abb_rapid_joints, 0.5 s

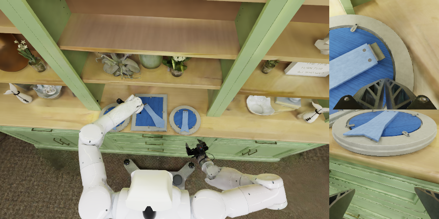R joints -13 -13 -55 -117 67 -28 -29, 382 -242 176, 80 27 -53, 33 -95 0, 86. L joints 4 -66 20 -60 -157 -14 74, 598 284 239, 28 47 -83, 86 -51 0, 0. Camera 41 -38 1353, 46 1 -89, 4 -100 1
T_ROB_R: MoveAbsJ [-13.4,-12.8,-54.7,-116.7,66.9,-28.3,-29.4], vmax, fine, tool0;
T_ROB_R: g_MoveTo 86.1;
T_ROB_L: MoveAbsJ [4.5,-65.5,19.9,-60.4,-157.3,-14.3,73.8], vmax, fine, tool0;
T_ROB_L: g_MoveTo 0.0;

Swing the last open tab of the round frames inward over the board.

T_ROB_R: g_MoveTo 86.6;
T_ROB_L: MoveAbsJ [-0.3,-58.4,21.3,-83.3,-155.6,-26.9,81.1], vmax, fine, tool0;
